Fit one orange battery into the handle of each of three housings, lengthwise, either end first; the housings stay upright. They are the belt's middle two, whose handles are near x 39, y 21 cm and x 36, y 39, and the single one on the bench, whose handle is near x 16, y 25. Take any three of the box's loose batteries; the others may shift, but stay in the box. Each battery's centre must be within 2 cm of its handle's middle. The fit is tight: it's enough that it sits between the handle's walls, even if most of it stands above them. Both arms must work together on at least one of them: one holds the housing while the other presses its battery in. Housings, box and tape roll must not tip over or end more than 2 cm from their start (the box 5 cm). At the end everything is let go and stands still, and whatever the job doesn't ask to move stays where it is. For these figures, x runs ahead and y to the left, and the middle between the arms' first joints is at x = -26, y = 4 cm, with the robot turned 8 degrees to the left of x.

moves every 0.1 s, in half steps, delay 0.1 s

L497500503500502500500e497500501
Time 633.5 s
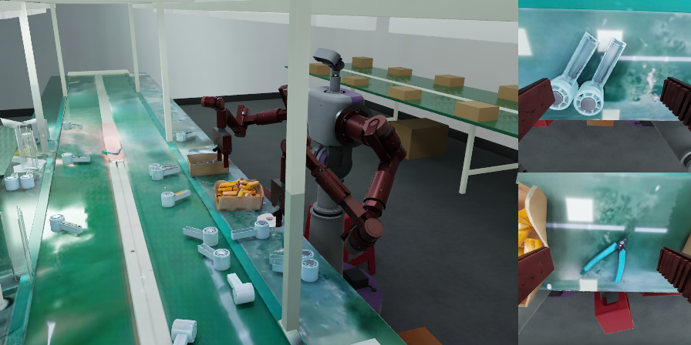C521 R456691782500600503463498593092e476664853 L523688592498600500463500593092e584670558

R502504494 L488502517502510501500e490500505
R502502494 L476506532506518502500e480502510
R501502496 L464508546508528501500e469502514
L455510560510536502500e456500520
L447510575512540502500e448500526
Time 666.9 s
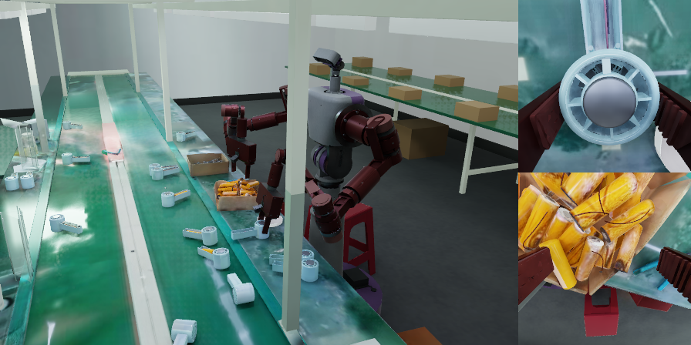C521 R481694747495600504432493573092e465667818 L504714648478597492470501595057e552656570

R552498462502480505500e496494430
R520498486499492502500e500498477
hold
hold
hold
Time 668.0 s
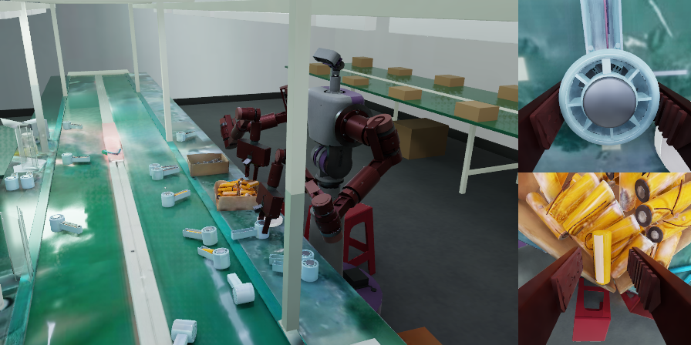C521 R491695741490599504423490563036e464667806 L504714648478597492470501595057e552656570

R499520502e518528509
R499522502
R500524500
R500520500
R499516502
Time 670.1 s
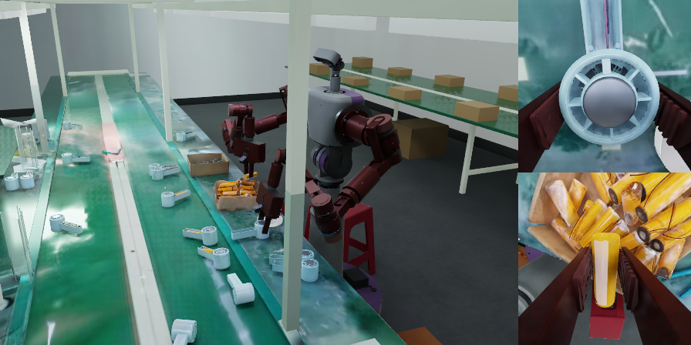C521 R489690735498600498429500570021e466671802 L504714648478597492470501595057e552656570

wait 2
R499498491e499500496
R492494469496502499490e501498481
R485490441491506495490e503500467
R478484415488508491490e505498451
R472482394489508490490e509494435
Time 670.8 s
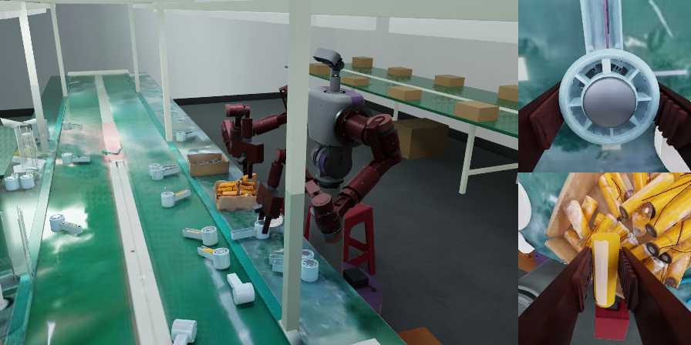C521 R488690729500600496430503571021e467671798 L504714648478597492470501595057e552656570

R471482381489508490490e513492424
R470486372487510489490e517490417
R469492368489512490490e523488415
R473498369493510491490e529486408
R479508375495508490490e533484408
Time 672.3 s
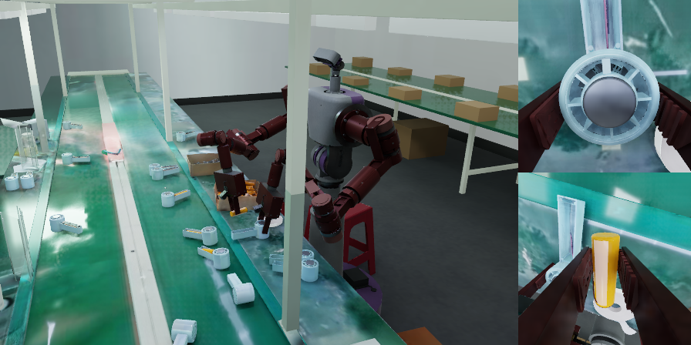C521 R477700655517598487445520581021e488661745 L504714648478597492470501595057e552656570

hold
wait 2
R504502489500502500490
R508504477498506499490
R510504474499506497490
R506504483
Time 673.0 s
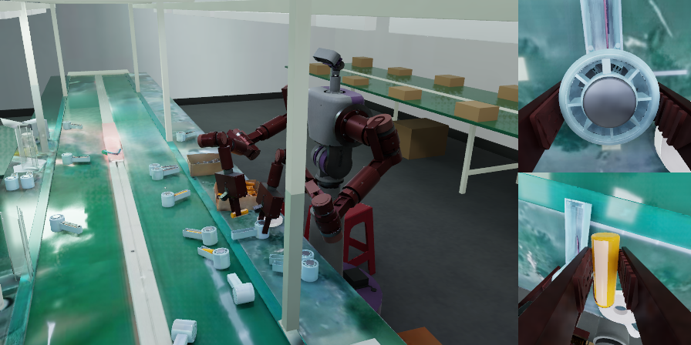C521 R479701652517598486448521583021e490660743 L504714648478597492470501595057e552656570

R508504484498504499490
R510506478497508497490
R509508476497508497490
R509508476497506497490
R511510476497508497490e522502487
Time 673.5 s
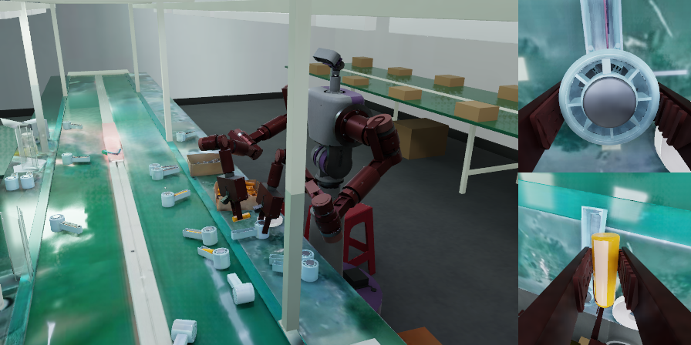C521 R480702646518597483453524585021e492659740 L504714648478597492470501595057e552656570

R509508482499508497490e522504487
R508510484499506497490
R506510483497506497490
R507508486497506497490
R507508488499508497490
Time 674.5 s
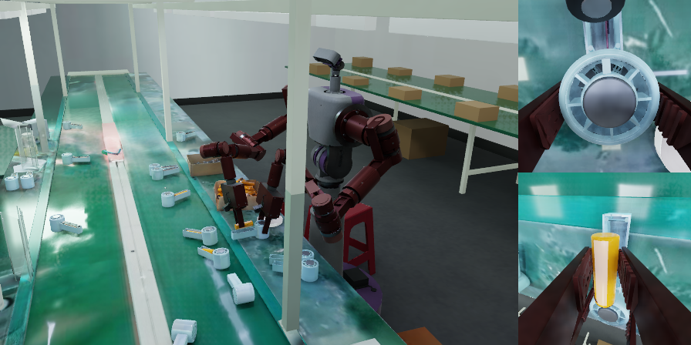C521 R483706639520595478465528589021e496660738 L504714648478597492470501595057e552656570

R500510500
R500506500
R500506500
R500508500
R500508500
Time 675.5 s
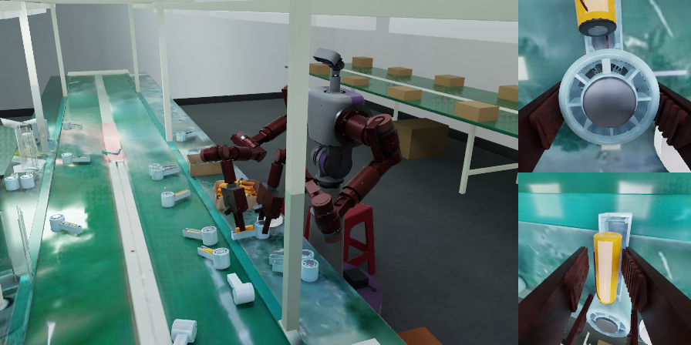C521 R483710639520595477465529589028e496661738 L504714648478597492469501595057e552656570

hold
hold
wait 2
R500490500
R500478500
R501484498
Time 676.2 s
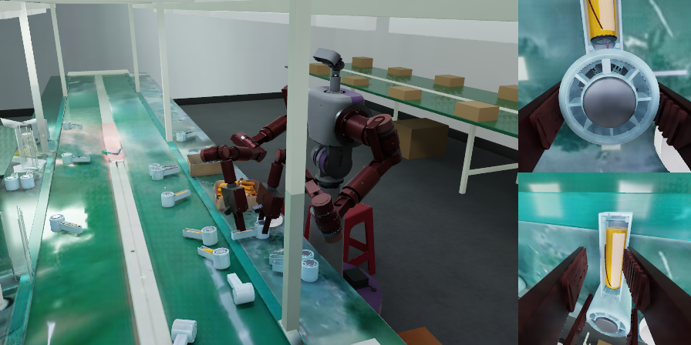C521 R483709639520595478465528589030e496661738 L504714648478597492469501595057e552656570

R500496500
hold
hold
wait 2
R500500500500500500470
R500500500500500500470
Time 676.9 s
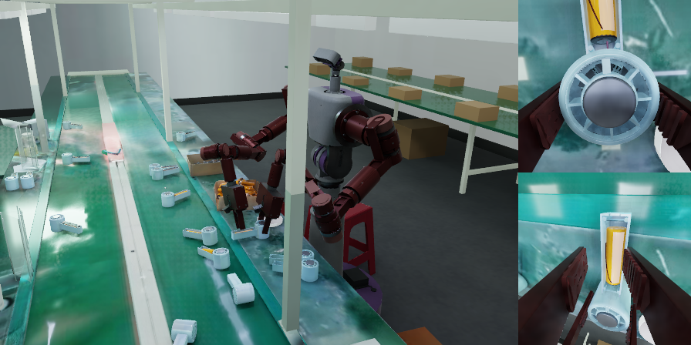C521 R483708639520595478465528589019e496661738 L504714648478597492469501595057e552656570

R501500498498500499493
hold
hold
hold
R505504504
R509506505
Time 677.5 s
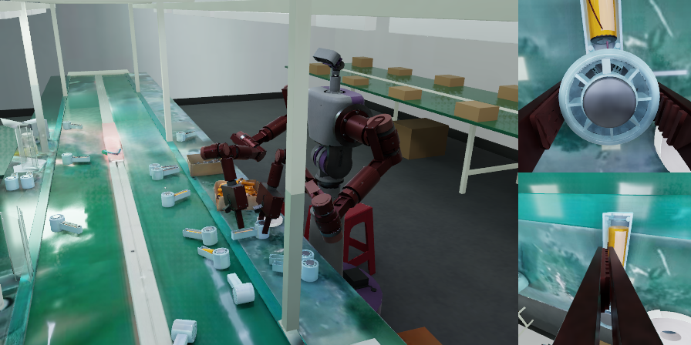C521 R483707639520595477464529589000e496661738 L504714648478597492469501595057e552656570

R511508506
R512508507
R512508507
R512508507
R512508507
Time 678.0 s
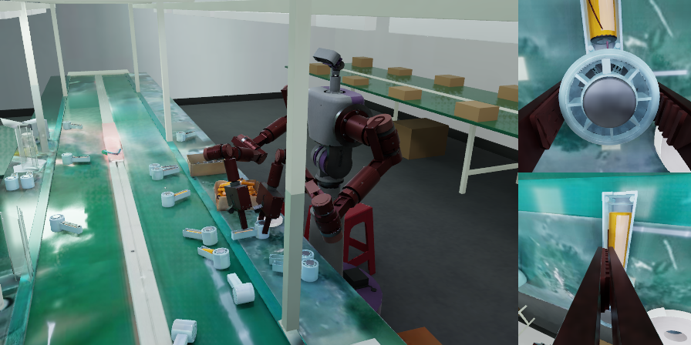C521 R487709640521595476465530589000e497665740 L504714648478597492469501595057e552656570

R511508506
R505506504
R502506501
R500508500
R500508500
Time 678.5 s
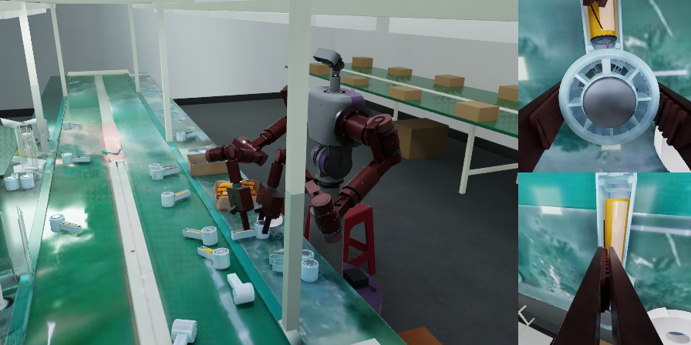C521 R488710641521595476465530589000e498667741 L504714648478597492469501595057e552656570

R500506500
R500506500
R500508500
R500508500
R500506500
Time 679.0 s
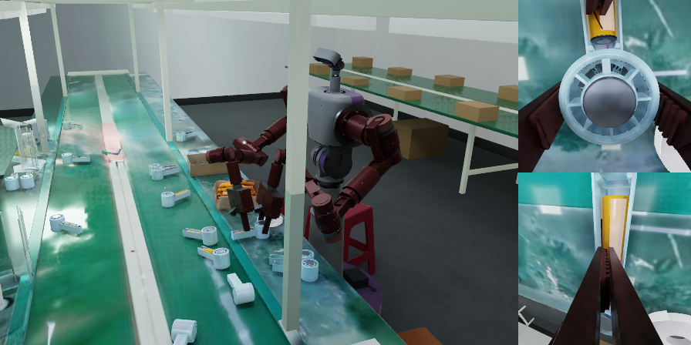C521 R489712641521595477464530589000e498668741 L504714648478597492469501595057e552656570

R500506500
R500508500
R500508500
R499508502
R499510502
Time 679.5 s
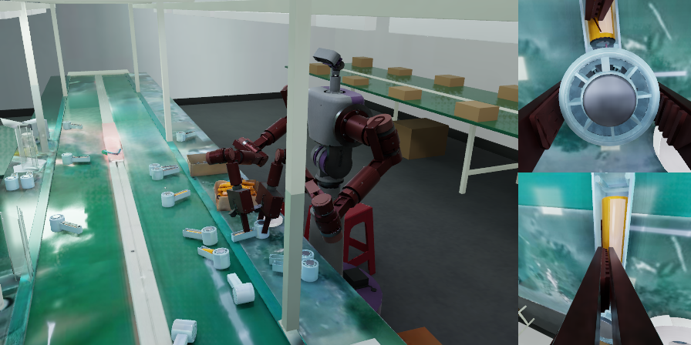C521 R489713640521595476465531588000e498668742 L503714648478597492469500595057e552656570

R500510500
R500508500
R500500500
R500500500
R499502502
R499500502
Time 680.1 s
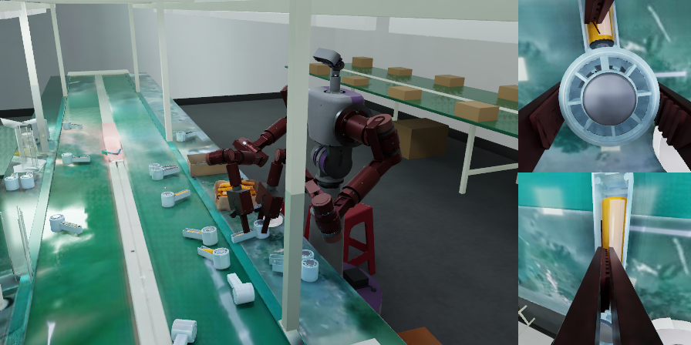C521 R488713640521595475465531588000e498668742 L503714648477597492469500595057e552656570

R499498502
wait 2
R499484502
R499468502
R500452500
R501438498
R498432499498500499540
R498432499498500499540
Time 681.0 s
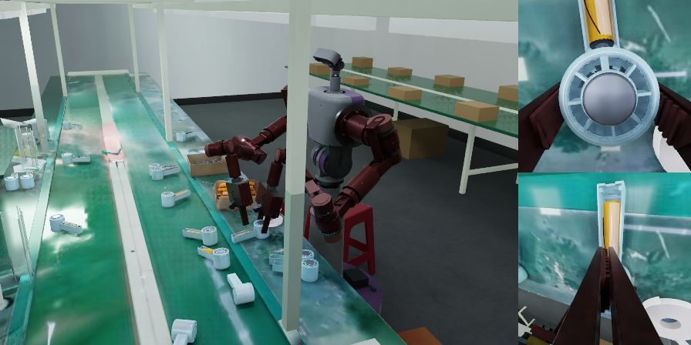C521 R488704642520595477465529589009e497665740 L503714648477597492469500595057e552656570

R498462499500500500536
R501490498500500500515
hold
hold
hold
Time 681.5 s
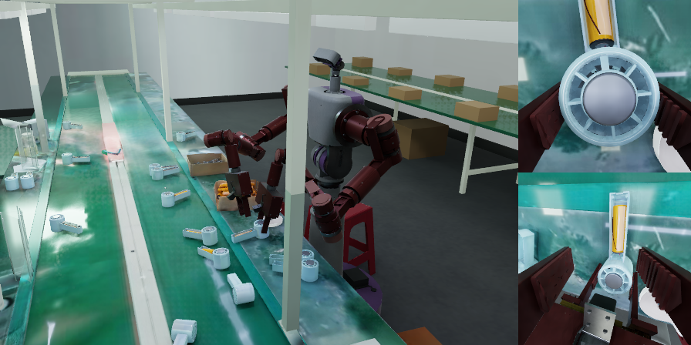C521 R487696641520595476465530589055e495661739 L503714648477597492469500595057e552656570

L500500500500500500522
L500500500500500500522
L500500500500500500512
hold
hold
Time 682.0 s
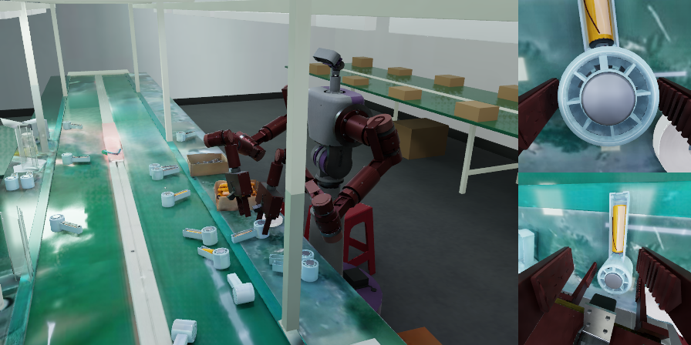C521 R487696641520595476465530589055e495661739 L503714648478597492469500595078e551656570

hold
L504480501
L508462503
L508432503
L508408503e476482513
L501444503e485496512
L501488503
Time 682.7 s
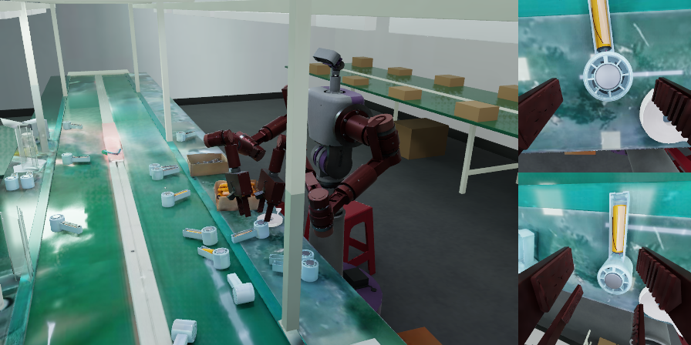C521 R487696641520595476465530589055e495661739 L505699648477597492469501595078e548652571

hold
hold
hold
hold
hold
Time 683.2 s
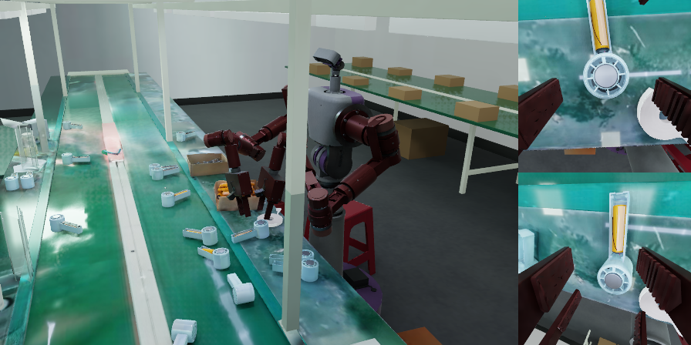C521 R487696641520595476465530589055e495661739 L505698649477597492470500595078e547652572

hold
hold
hold
hold
hold
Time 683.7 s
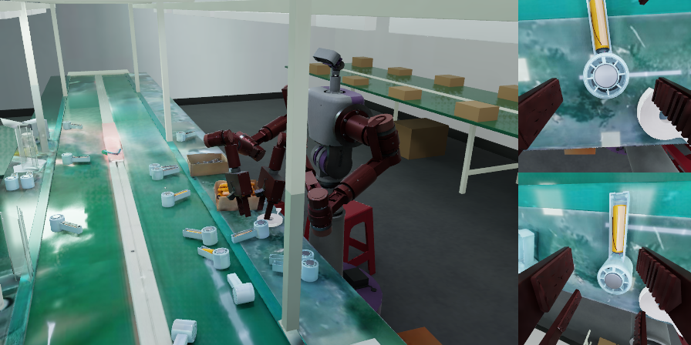C521 R487696641520595476465530589055e495661739 L505698649477597492470500595078e547652572

hold
hold
hold
hold
hold
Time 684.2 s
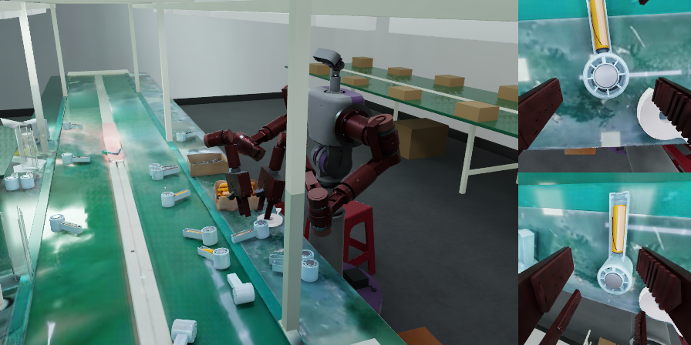C521 R487696641520595476465530589055e495661739 L505698649477597492470500595078e547652572

done
